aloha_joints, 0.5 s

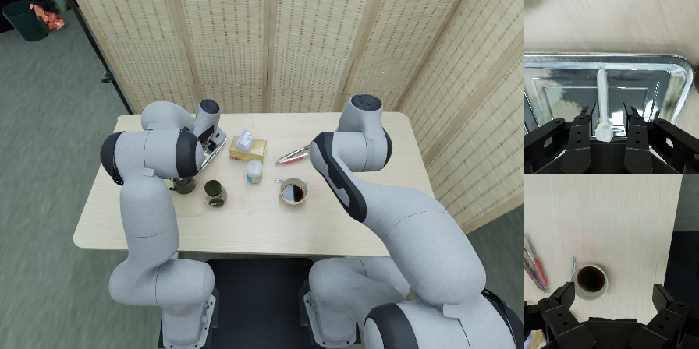R joints 1 -40 1 -153 -1 113 46, 337 -245 317, 2 -2 -100, -100 -2 -2, 85. L joints -1 30 0 -115 34 150 45, 631 262 67, 16 27 -95, -86 50 0, 30. Camera -146 19 1106, 52 -3 -85, -2 -100 2
[-0.024, 0.521, -0.007, -2.011, 0.589, 2.614, 0.785, 0.35, 0.013, -0.702, 0.013, -2.666, -0.017, 1.980, 0.801, 1.00]

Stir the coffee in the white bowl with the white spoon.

[-0.051, 0.589, 0.020, -1.950, 0.621, 2.618, 0.751, 0.35, 0.013, -0.702, 0.013, -2.666, -0.017, 1.980, 0.801, 1.00]
